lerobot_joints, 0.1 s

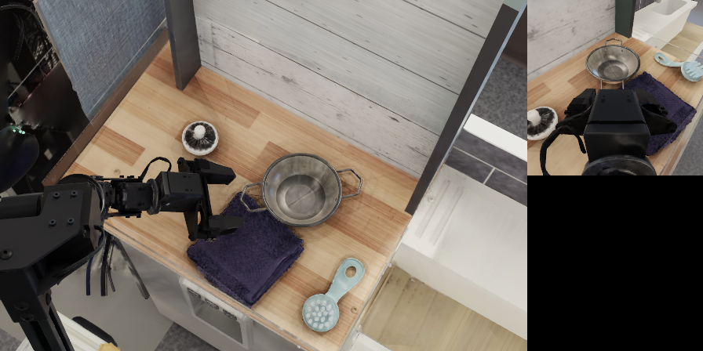R joints 37 17 47 -83 63 151, 281 44 45, 58 -64 -50, -73 -68 1, 51. Camera 26 -166 849, 35 22 -91, 53 -85 0
{"j1.pos": 37.1, "j2.pos": 17.1, "j3.pos": 46.8, "j4.pos": -82.7, "j5.pos": 62.9, "j6.pos": 151.5, "grip.pos": 98}

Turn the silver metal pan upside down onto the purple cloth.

{"j1.pos": 38.1, "j2.pos": 19.6, "j3.pos": 44.9, "j4.pos": -82.0, "j5.pos": 65.1, "j6.pos": 152.7, "grip.pos": 100}
